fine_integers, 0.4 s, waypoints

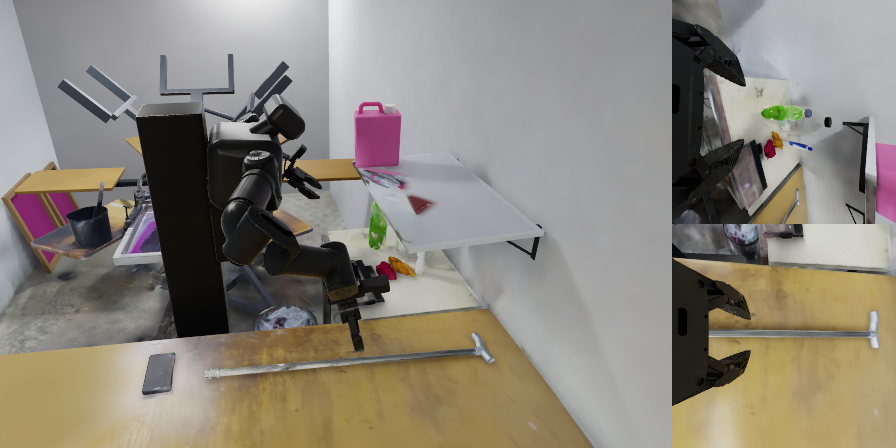R 237 -411 95, 23 -2 -97, -8 -100 0, 63. L 268 338 238, 78 -21 -59, -26 -97 1, 95. Camera -45 -1467 1060, 18 87 -46, 98 -20 0
23654,-41100,9536,31086,-1206,3619,6297,26836,33833,23807,26717,-3428,13642,9460

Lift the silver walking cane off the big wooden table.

23533,-40641,5717,31099,-1071,3625,5430,26836,33833,23807,26717,-3428,13642,9460
